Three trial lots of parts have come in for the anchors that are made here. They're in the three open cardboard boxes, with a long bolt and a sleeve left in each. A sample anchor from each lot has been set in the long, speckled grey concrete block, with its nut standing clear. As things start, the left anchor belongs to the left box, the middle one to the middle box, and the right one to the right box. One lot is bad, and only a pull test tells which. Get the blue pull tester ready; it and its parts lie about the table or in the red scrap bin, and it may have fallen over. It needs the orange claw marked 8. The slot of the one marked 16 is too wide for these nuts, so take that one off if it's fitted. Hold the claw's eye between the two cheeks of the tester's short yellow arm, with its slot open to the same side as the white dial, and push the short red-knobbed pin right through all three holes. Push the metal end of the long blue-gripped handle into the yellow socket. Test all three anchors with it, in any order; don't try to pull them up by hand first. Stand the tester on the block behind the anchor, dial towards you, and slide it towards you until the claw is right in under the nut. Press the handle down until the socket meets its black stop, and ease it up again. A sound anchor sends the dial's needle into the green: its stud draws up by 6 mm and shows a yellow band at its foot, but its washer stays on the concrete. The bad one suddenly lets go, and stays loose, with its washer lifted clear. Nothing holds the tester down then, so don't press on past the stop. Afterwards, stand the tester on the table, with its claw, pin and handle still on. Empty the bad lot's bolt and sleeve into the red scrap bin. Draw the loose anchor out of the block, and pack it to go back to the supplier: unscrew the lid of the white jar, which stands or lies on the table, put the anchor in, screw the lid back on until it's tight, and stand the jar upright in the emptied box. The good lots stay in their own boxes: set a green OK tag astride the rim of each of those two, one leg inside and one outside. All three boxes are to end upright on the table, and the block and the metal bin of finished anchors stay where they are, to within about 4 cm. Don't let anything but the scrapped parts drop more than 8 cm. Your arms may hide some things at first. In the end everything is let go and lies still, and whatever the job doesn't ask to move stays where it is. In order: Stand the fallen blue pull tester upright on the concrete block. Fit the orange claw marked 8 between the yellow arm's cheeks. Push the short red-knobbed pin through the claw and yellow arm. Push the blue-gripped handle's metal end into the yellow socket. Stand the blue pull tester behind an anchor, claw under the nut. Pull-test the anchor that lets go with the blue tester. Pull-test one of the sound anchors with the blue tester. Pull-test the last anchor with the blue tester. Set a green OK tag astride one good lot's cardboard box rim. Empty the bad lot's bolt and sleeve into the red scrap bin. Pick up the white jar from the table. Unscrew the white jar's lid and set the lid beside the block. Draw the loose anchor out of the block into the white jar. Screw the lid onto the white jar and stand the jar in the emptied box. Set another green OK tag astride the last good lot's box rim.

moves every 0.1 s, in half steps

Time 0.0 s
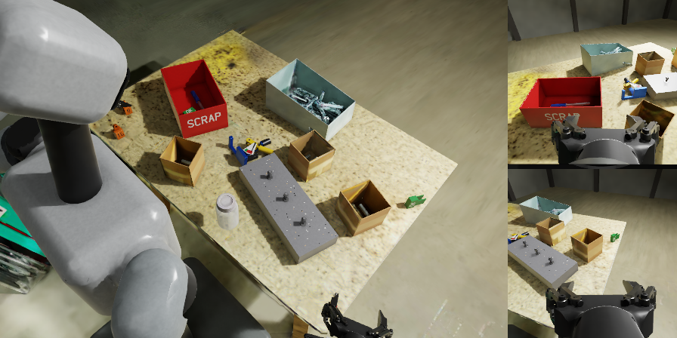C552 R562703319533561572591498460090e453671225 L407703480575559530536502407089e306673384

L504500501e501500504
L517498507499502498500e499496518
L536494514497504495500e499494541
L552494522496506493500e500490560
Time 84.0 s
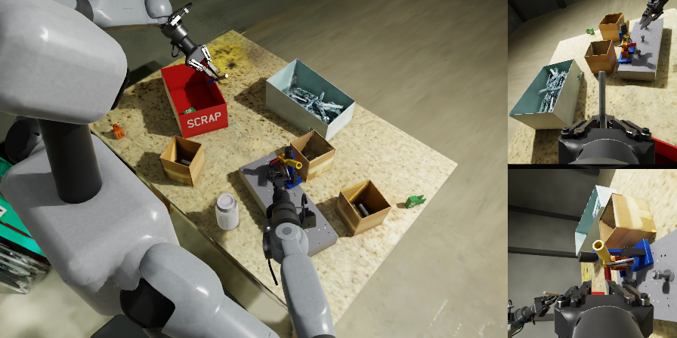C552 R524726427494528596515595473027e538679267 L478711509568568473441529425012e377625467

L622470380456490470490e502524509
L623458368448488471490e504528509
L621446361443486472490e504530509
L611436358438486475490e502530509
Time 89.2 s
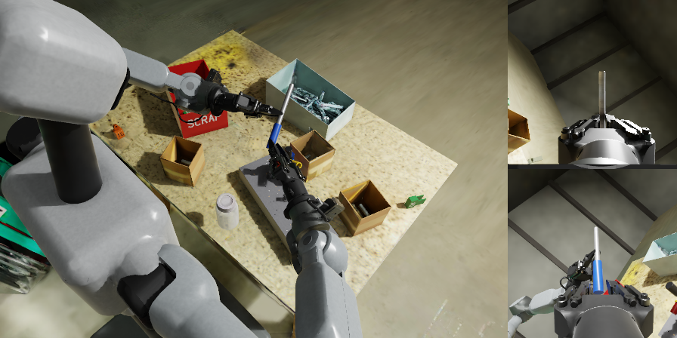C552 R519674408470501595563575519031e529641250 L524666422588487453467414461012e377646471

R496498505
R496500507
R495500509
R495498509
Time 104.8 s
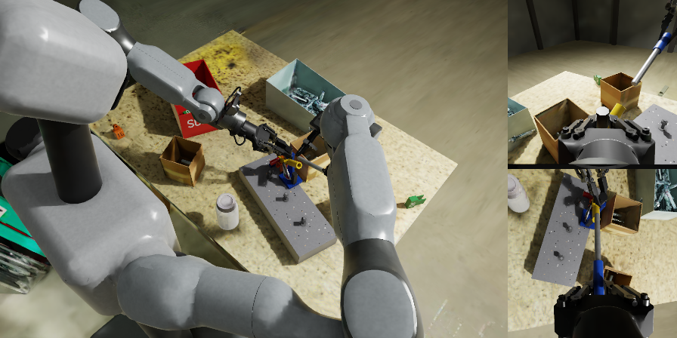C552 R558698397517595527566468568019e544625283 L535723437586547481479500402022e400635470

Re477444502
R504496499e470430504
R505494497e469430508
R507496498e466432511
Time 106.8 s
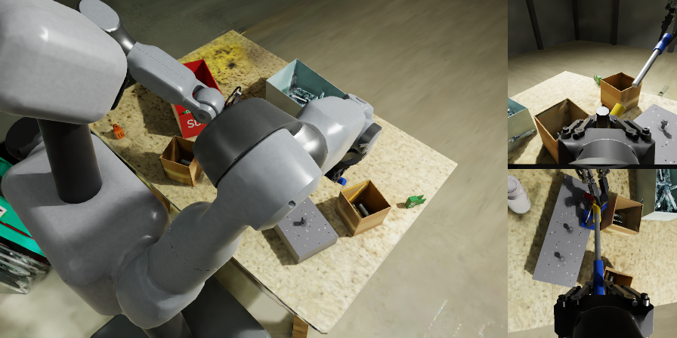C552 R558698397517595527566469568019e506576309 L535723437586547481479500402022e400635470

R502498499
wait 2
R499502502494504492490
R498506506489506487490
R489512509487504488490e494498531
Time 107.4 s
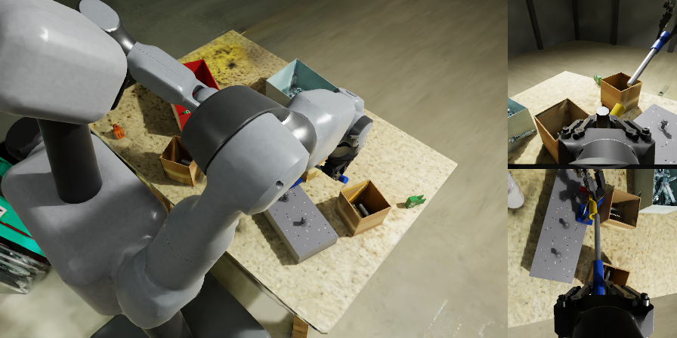C552 R559697398525594522566467567019e503575313 L535723437586547481479500402022e400635470

R488514505488504491490e509506519
R488512507489502493490
R490512506489502493490
R492512506490502491490e506506524
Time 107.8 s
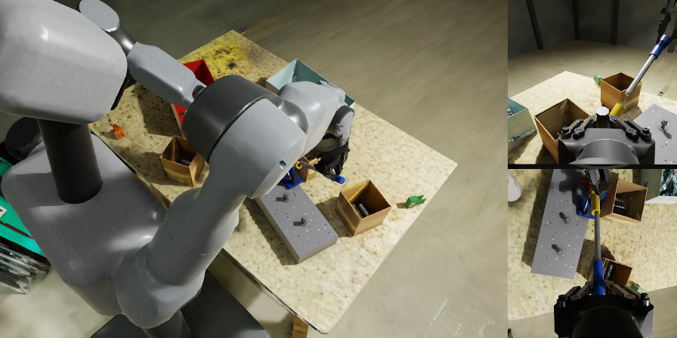C552 R558699399531594514566468568019e503576318 L535723437586547481479500402022e400635470

R496508507491504489490e509506521
R491508510492504492490
R494506507493500496490
R496504507
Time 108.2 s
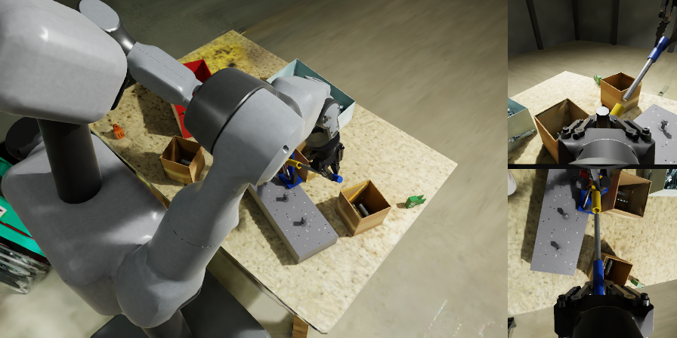C552 R557701400536593508566468568019e503576322 L535723437586547481479500402022e400635470

R496506507499500498490
R496508507497502497490
R494508507e509506511
R494508507e511506507
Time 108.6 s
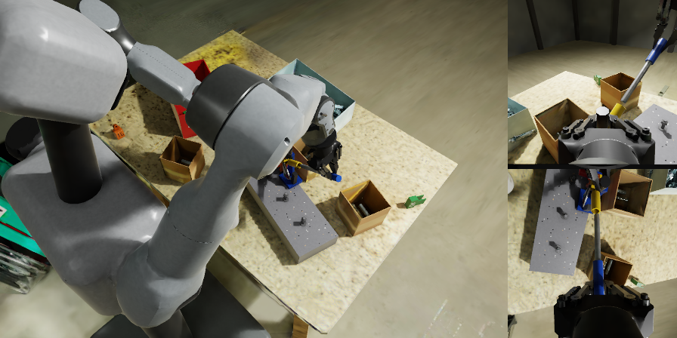C552 R556702402537593507566469568019e504577325 L535723437586547481479500402022e400635470

R495506505
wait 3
R499502502
R499502504499500498490
R499502504
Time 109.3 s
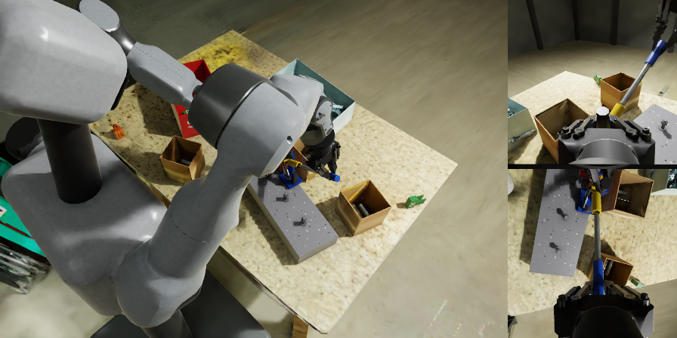C552 R556702402538592506566468568019e504577325 L535723437586547481479500402022e400635470

R498502506
R499502504
R499502504
R498502506
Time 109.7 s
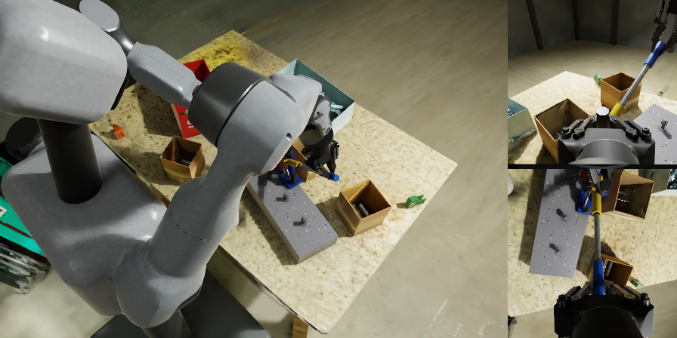C552 R556703403538592506566468568019e504577327 L535723438586547481479500402022e400635470

R496504507
R495506509
R496506507
R499502504
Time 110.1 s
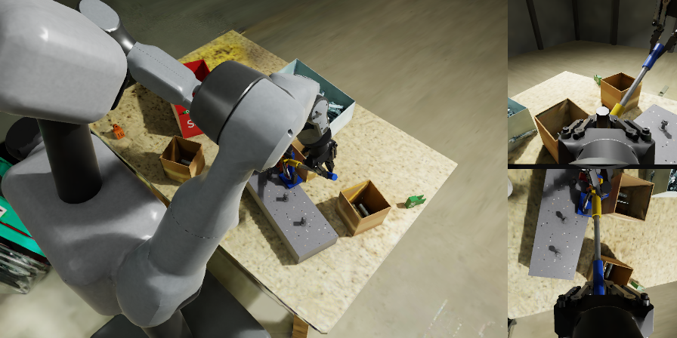C552 R555704404538592506566468568019e504578328 L535723438586547481479500402022e400635470

hold
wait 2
R496504505
R494508509
R493510511
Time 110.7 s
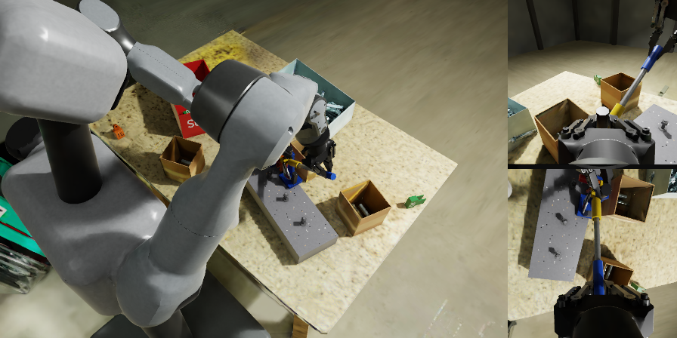C552 R554705405538592506566468568019e504578329 L535723438586547481479500402022e400635470

R495508509
R495506509
R495506509
R496506507
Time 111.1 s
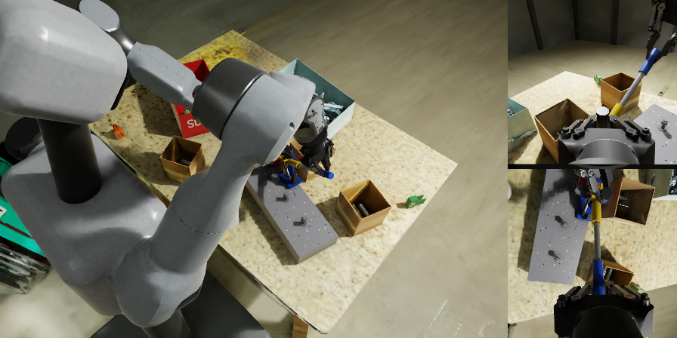C552 R553706407538592506566468568019e505579331 L535723438586547481479500402022e400635470

R496506507
R496506507
R496506507
R496506507
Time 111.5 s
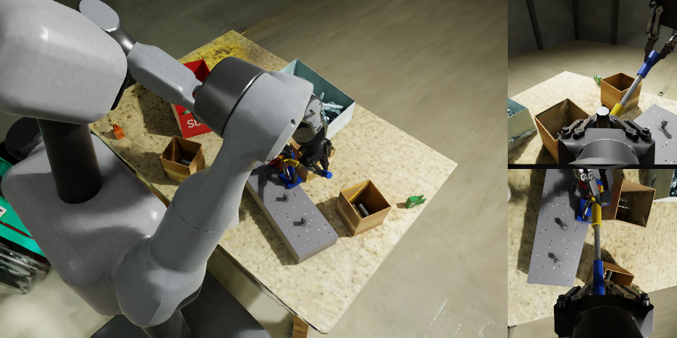C552 R552707408538592506566468568019e505579332 L535723437586547481479500402022e400635470

R496506507
R496506507
R496504507
R496504507
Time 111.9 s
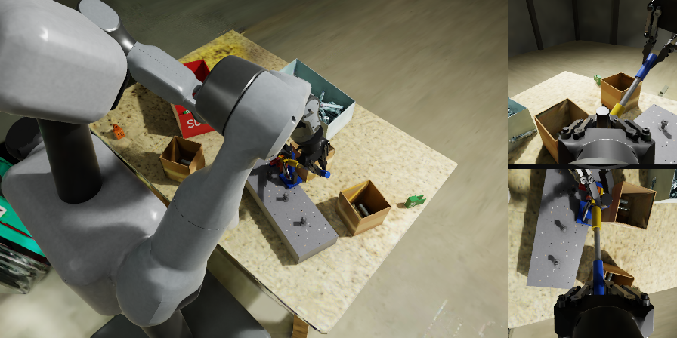C552 R551708410538592506566469568019e505580334 L535723437586547481479500402022e400635470

R496506507
R497504503
hold
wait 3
R492500492500504500514 L496498493500502500490
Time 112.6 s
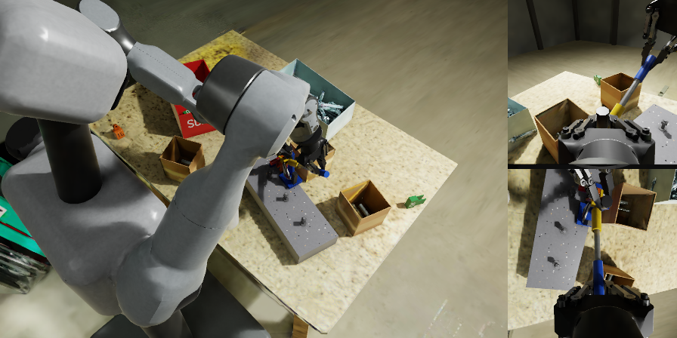C552 R551709410538592506566468568020e505580334 L535723437586547481479500402022e400635470

R484498481501506502511 L493496486500506500490
R480498476501506502509 L491496481500508500490
R482498474501508502500 L491498487500506500490
R484500481 L494498492
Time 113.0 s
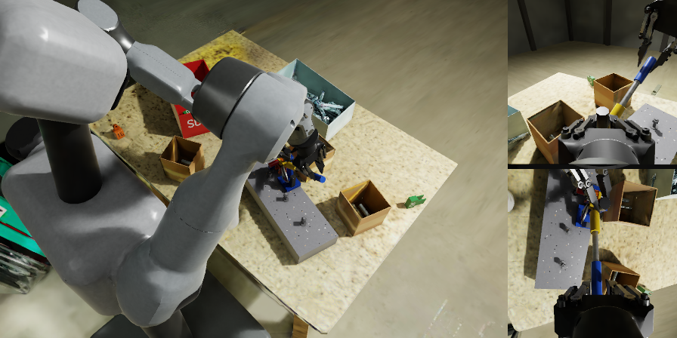C552 R548708407537593505570468564029e504579331 L533722434585547477474500403022e400634470

R483502485503500503500 L489500495
R481504487505498504500e488490482 L483500493
R479504486505498505500e486488484 L481502493
R488502484 L485500494
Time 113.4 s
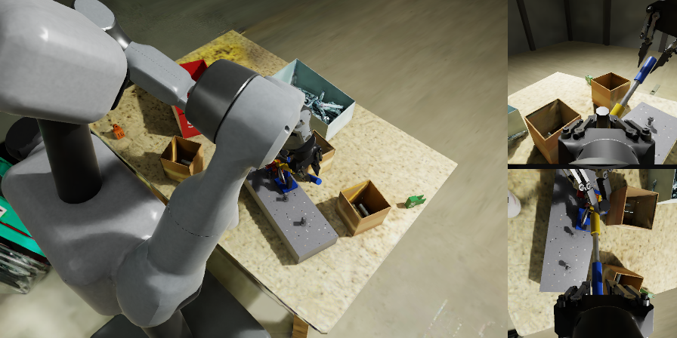C552 R545708405535593509570468563029e503577328 L530722432585547477474500404022e398634470

R488502484501500502500 L487500494
R487504486503498503500 L489502495
R487504488503498503500 L489502495
R487504486503498505500 L488502497
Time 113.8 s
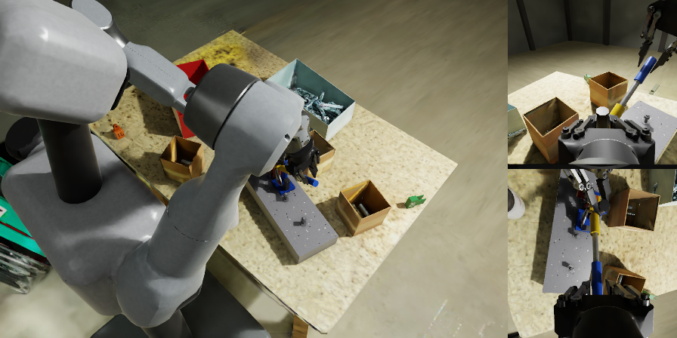C552 R543708403534593511570467563029e503577325 L528722431585547477474500404022e396634471

R489504489 L490500499
R492504490 L490500497
R490504491501500502500 L492500498
R488502491 L490500497
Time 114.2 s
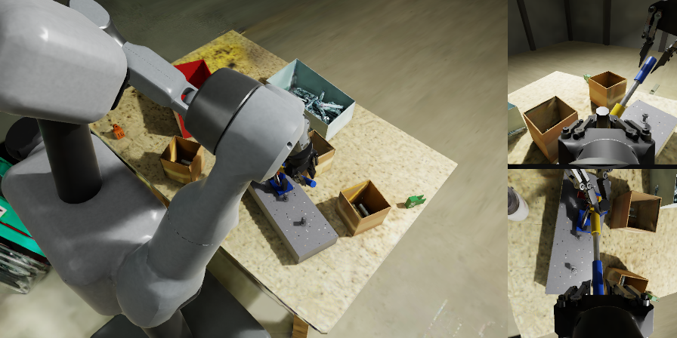C552 R541708402532594512570467563029e503576323 L526722430585547477474500403022e395634471

R488502491e489494493 L491500495
R488504491501498502500e489494493 L491500495
R491504489 L493500496
R493504488 L491500495
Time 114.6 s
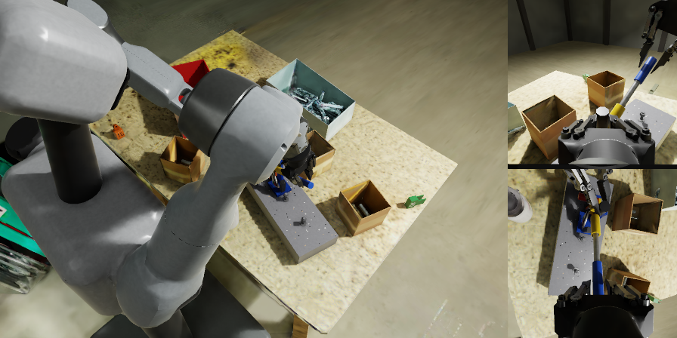C552 R540708402531594514570467563029e502576322 L525722429585547477474500404022e393634471

R492504492502500501494 L492500498
R492504492501500502494 L494502500
R492508492499500502472 L496506499
R496510493498500501475 L498508501
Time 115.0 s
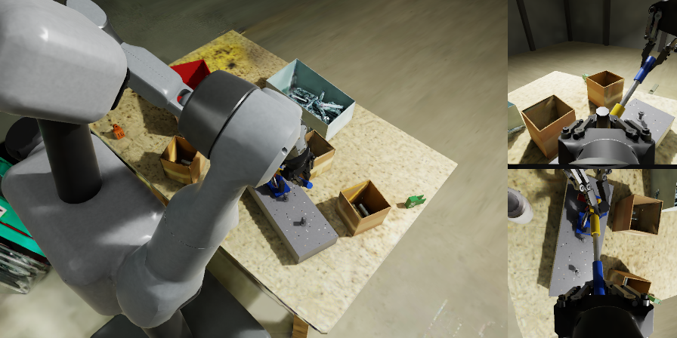C552 R539709401531594515570467563019e502576321 L524722429585547477474500403022e393634471

R498510493498500501481 L498508501
R497508495498500499481 L499506502
R497504495500500500481 L499504502
R497504495
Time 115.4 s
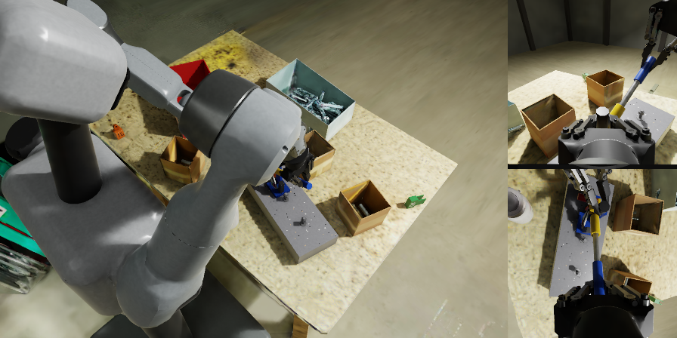C552 R539709401531594515570467563019e503576321 L524723429585547477474500403022e393634471

R498504493
R498504493
R498504493
R498504493
R497504495
R497504495
R499502496
R499502496
R499502496
R499502496
R497502495
R499502496
R499502498
R499502498
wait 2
R502512492505500504490
R503522488512500508490
R506528485516500511490
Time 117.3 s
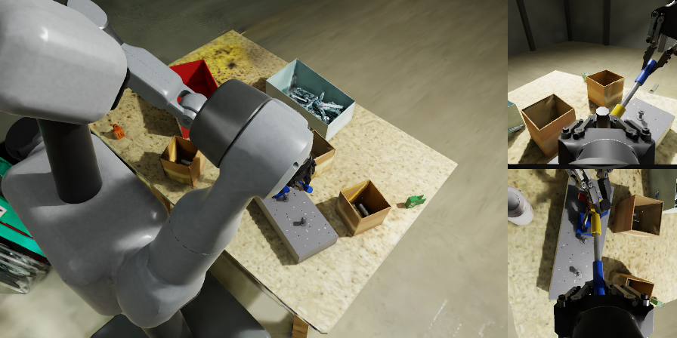C552 R539712400528594520571465561019e506577317 L524723429585547477474500403022e393634471

R506528485516500511490
R503518488511502507490
R503520490511502507490
R505526491514500510490
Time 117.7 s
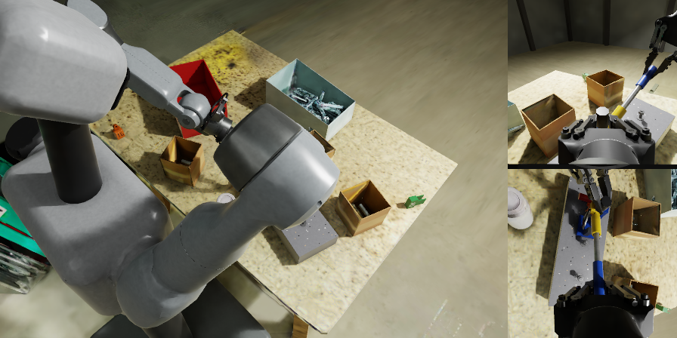C552 R540716398523593529573464558019e512580310 L524723429585547477474500403022e393634471

R505530489516502511490e532520467
R503530488516502511490e531522469
R502520492511500507490
R502522492511502507490
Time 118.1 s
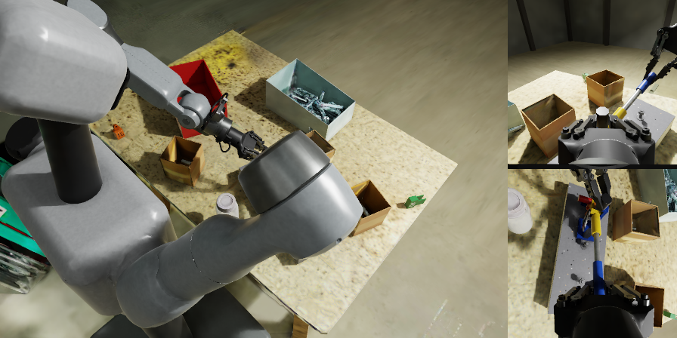C552 R541720396518591538575462555019e518584304 L524723429585547477474500403022e393634471

R502528492514502510490
R502534492516502511490
R502534492516502511490
R502524494511502507490
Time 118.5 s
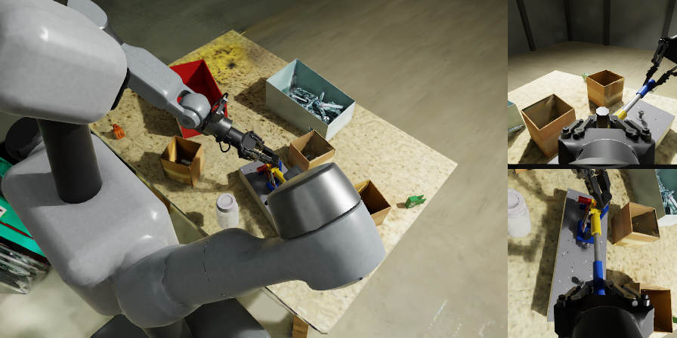C552 R542725395513587547577461551019e524590298 L524723429585547477474500403022e393634471

R502524494510502509490e532538467
R501528496512500509490e538546460
R499532496514502510490
R499530496512502509490
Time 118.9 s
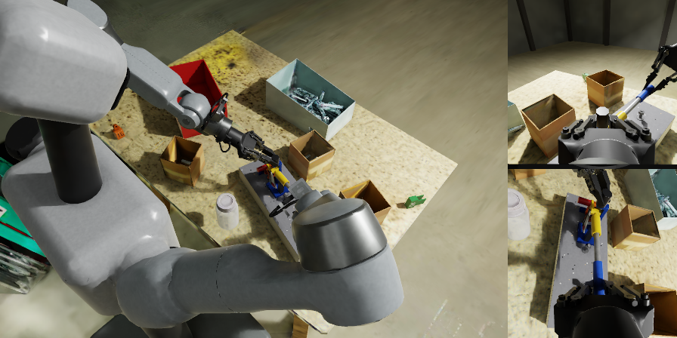C552 R542729395509583555579460548019e530597291 L524723429585547477474500403022e393634471

R499526496510502509490
R501518496507502506490e523542467
R499518498507502506490e523546463
R498520499508502508490
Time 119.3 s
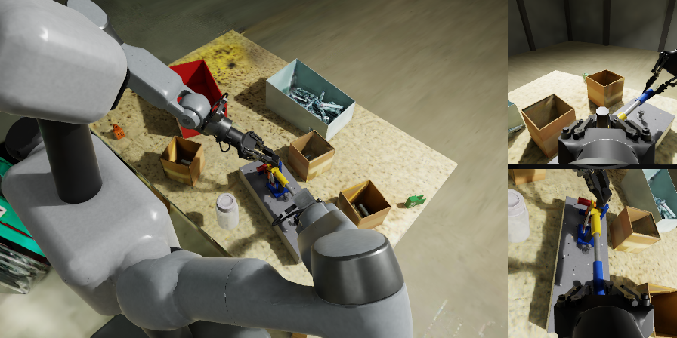C552 R542731394506580560580460545019e534604286 L524723429585547477474500403022e393634471

R499522498508502508490
R499520498507500506490
R498518499505500505490e516542471
R498516499505500505490e516546465
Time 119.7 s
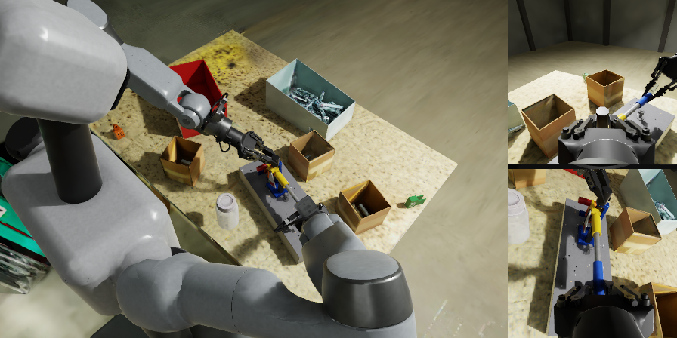C552 R542734395503577563581461544019e536610282 L524723429585547477474500403022e393634471

R498514499507502506490
R498514499505502505490
R498514499505502505490
R501514498505500504490e509538475
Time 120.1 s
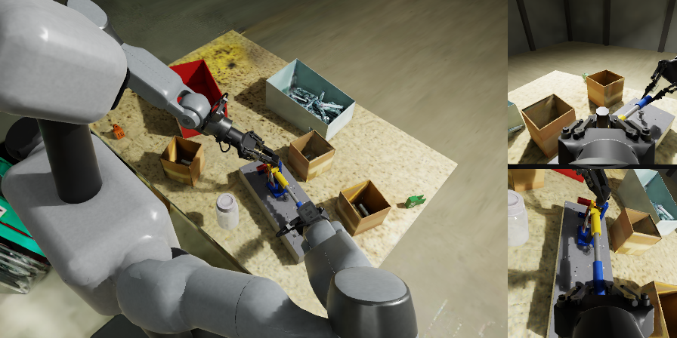C552 R542736395502575566582461542019e538615278 L524723429585547477474500403022e393634471

R501514498505500504490e508540471
R500514500505502505490
R498514499505502505490
R498514499505500504490
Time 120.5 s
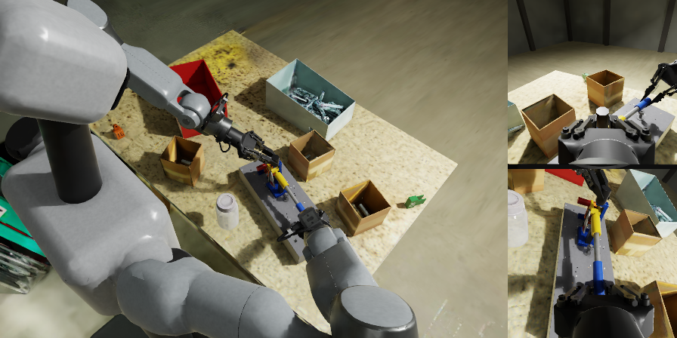C552 R542738395500572569583461540019e539621274 L524723429585547477474500403022e393634471

R498514499505500504490e504538476
R501514498e503540474
R501510498
R501506498
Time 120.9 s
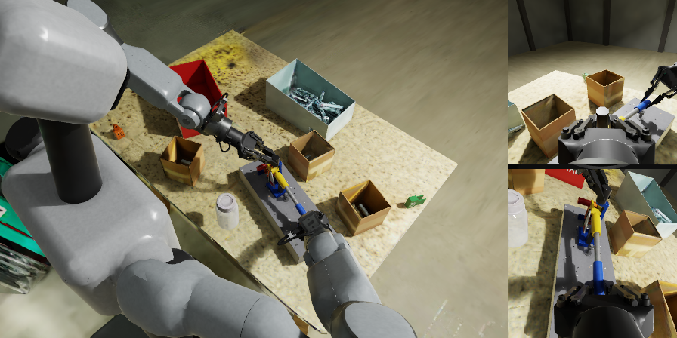C552 R542739395499571571583461539019e539626271 L524723429585547477474500403022e393634471

R501504498
R501504498
R501504498
R501504498
R501504498
R501504498
R501504498
R501504498
R501504498
R501504498
R501504498
R501506498501500502490
R501508498
R501506498
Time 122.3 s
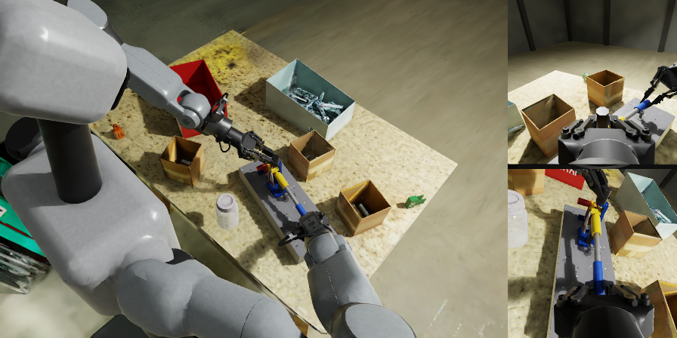C552 R542739395499570571583461539019e539627271 L524723429585547477474500403022e393634471

R499506498e500512492
R501494496492502498490e495498495
R502482494487502494490
R502476494484500491490
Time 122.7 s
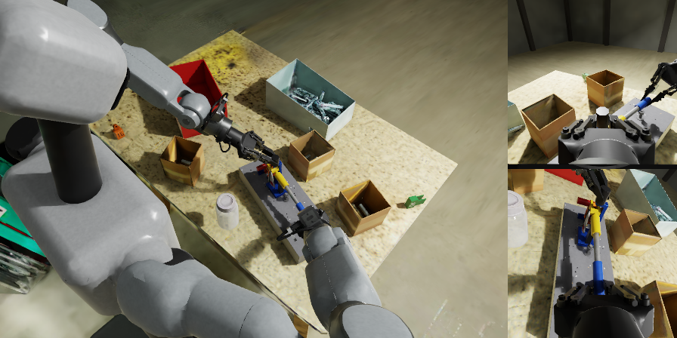C552 R542736395501574567583461541019e538625270 L524723429585547477474500403022e393634471

R502480494486500492490
R501480496484500491490
R501476496482500491490
R501474498482498491490e492464521
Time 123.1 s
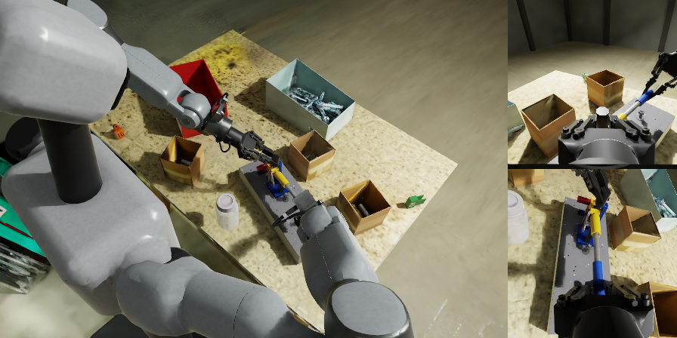C552 R542731395506581559581461545019e537616275 L524723429585547477474500403022e393634471

R501480498486498492490e493472517
R499480498486500492490
R498476499484500491490
R500474500482500489490
